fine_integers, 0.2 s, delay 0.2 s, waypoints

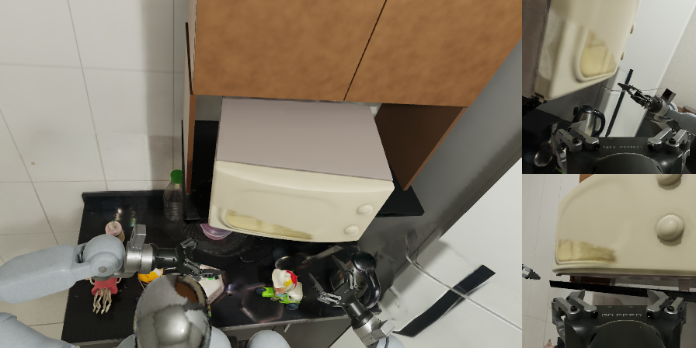R 221 -420 476, 82 51 25, 52 -85 5, 95. L 242 -125 505, 2 -98 -19, -94 -9 33, 97. Camera -241 2 1425, 63 -23 -74, -15 -97 17
22058,-41993,47640,-16401,-5181,-21395,9457,24228,-12538,50450,15287,-10562,8962,9652

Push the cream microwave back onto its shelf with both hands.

23875,-42591,56111,-14280,-6379,-21256,9438,25217,-24650,56755,13706,-9666,9908,9540
